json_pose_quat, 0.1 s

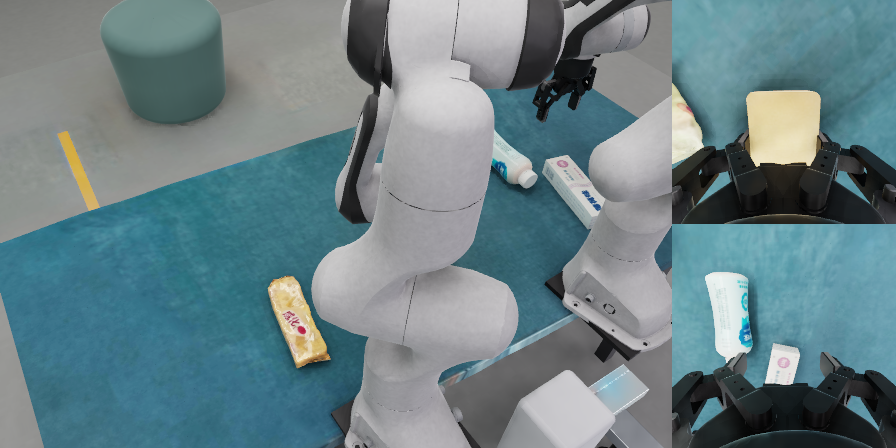R 323 -426 150, -2 0 -100, -7 -100 0, 85. L 269 35 21, 0 0 -100, -69 73 0, 64. Camera -314 567 955, 57 -37 -74, -54 -84 0
{"right": {"position": [0.323, -0.426, 0.150], "rotation": [0.000, 0.999, -0.033, -0.008], "gripper": 0.085}, "left": {"position": [0.269, 0.035, 0.021], "rotation": [0.001, 0.370, -0.929, 0.000], "gripper": 0.064}}

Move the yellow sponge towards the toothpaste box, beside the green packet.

{"right": {"position": [0.312, -0.416, 0.151], "rotation": [-0.002, 1.000, -0.028, -0.003]}, "left": {"position": [0.267, 0.026, 0.035], "rotation": [0.001, 0.407, -0.913, 0.000], "gripper": 0.025}}
